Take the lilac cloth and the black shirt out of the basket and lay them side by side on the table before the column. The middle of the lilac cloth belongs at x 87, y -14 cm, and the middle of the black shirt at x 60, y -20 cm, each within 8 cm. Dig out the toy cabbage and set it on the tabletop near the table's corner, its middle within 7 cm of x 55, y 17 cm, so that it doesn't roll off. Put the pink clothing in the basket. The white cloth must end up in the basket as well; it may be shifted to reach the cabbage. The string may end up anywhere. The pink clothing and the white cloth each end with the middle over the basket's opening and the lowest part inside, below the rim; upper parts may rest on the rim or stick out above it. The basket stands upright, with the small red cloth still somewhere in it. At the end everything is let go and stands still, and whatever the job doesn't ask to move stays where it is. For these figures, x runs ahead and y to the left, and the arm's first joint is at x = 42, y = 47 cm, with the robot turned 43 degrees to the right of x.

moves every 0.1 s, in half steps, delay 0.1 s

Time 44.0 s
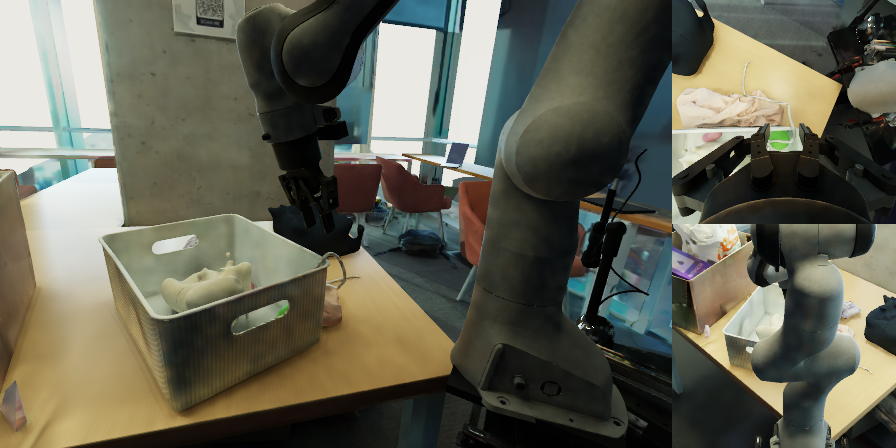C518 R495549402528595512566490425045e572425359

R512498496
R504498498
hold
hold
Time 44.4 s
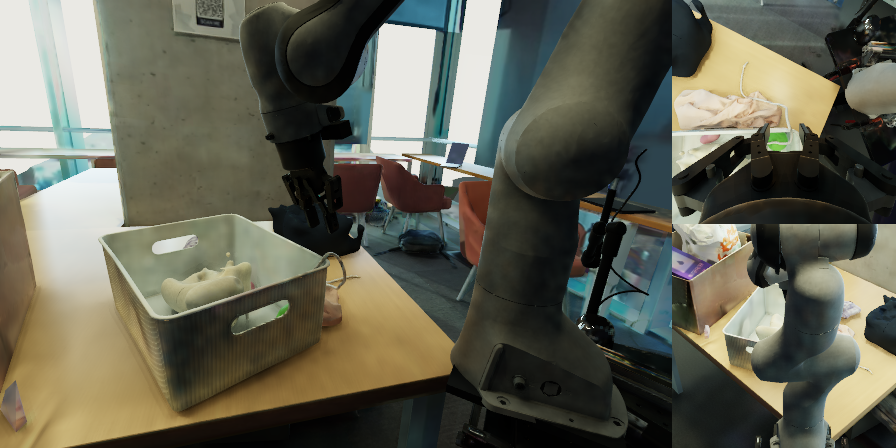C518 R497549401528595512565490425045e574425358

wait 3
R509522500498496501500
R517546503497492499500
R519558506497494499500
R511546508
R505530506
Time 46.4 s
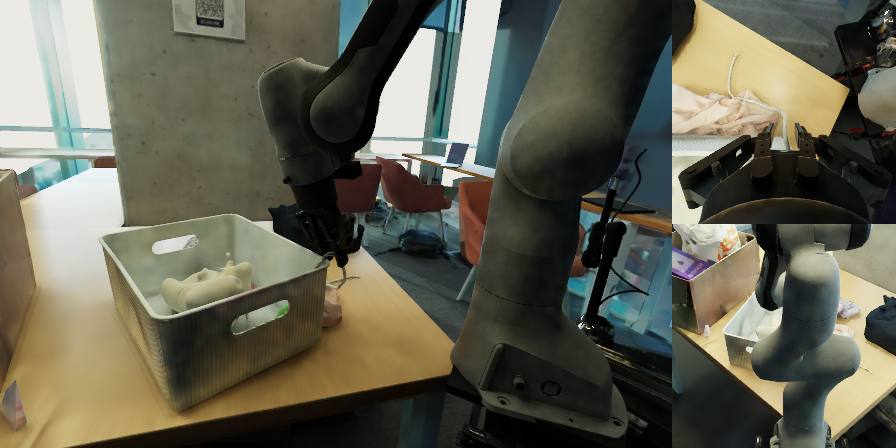C518 R503566402528595511569488428028e565425363

R501502502502500499477
R501500502502500499486
R498500501500500500494
R499500498500500500494
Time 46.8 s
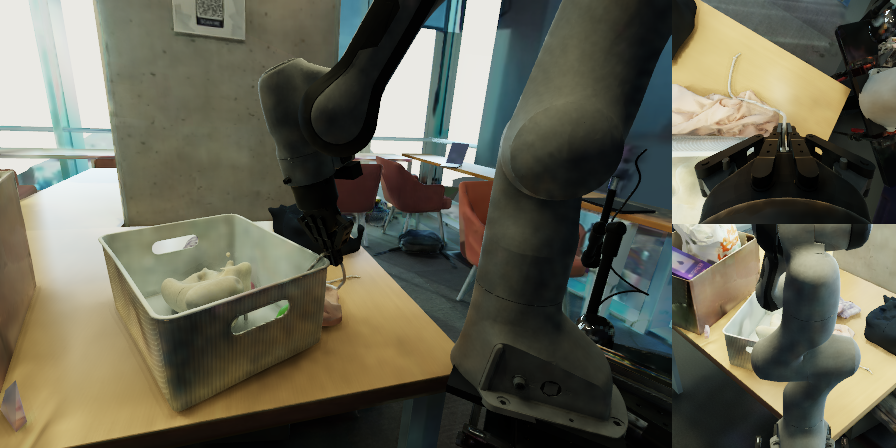C518 R503566403528595511569488428007e565425362

R499502498500500500494
hold
R491466500498500505494
R483432502497500513494
R468422507496500515494
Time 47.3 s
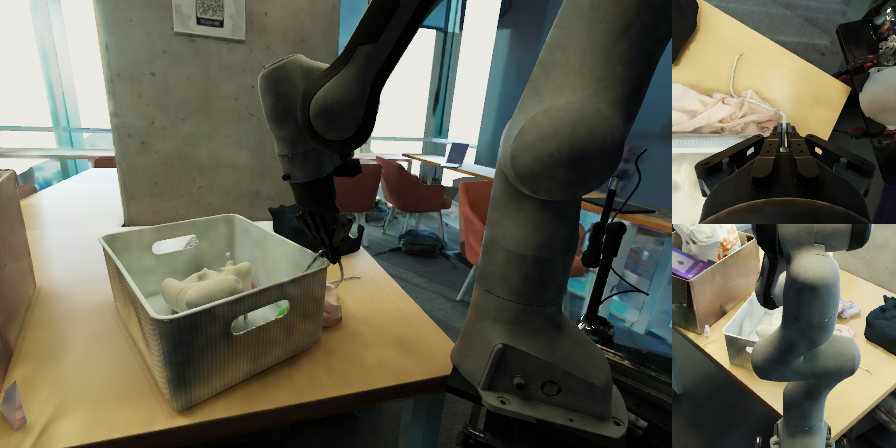C518 R501562403525596511569490428007e566425362

R458446510497500513494
R438482515496502509494
R433492518496502509494
R434492520496500511494
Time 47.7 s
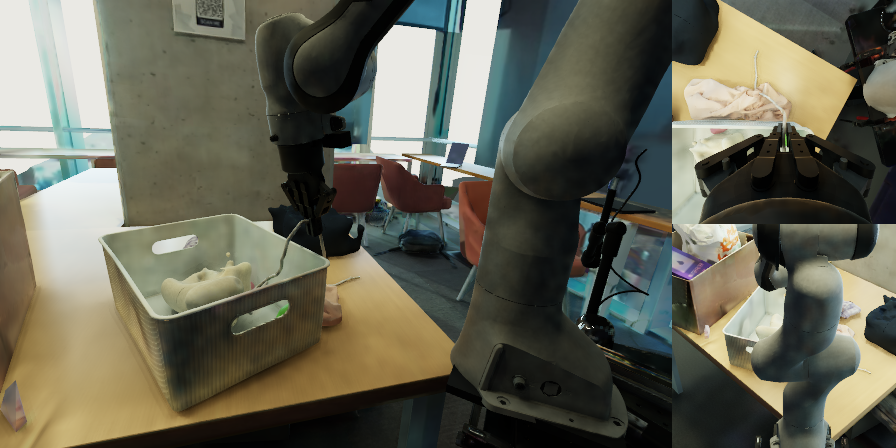C518 R491552405516598509569495428007e572425360

R435490517499500512494
R435490517498500510494
R433494518497500508494
R433494518496500511494
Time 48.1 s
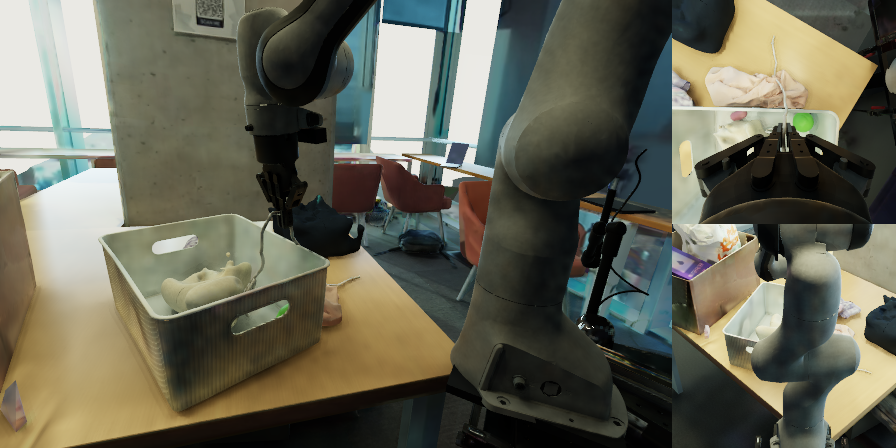C518 R477550409509599508569500428007e564425364

R432492516497500513494
R435494513496500511494
R432496512498500510494
R429500511498500510494
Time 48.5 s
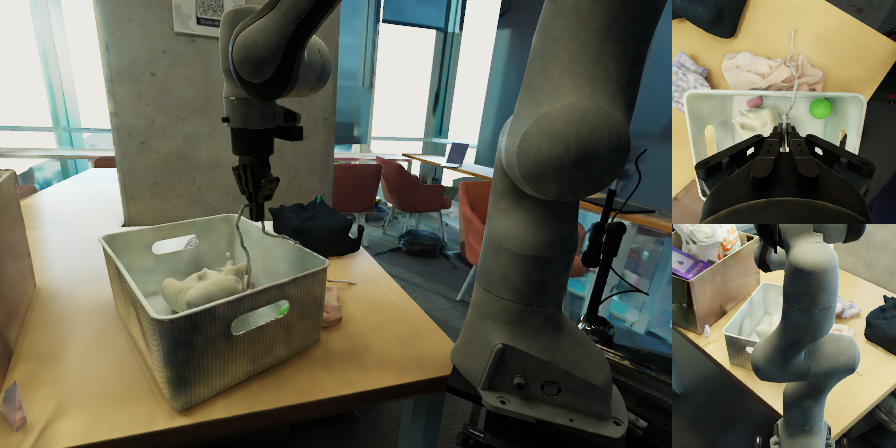C518 R463549412500600506569504427007e555426367

R432500507496500511494
R432502503496500511494
R430504504496500511494
R429508498498500510494
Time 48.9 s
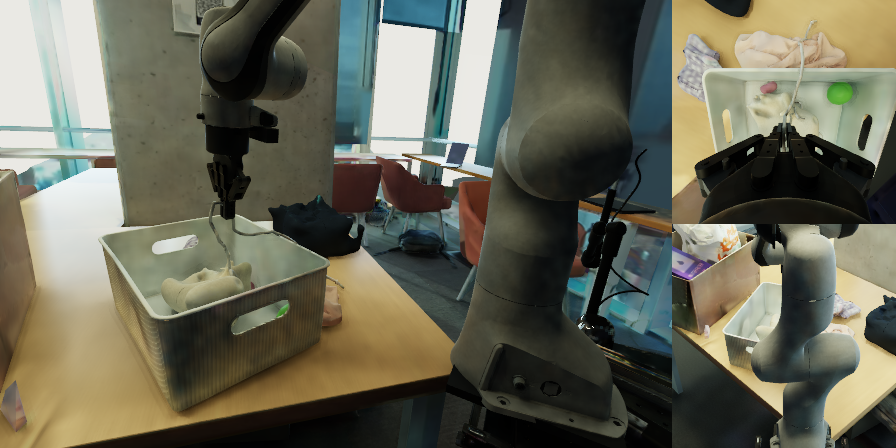C518 R448549414492600504568508427007e546428370

R429508498498500510494
R432508494499500512494
R434510493497502513494
R434516493496500511494
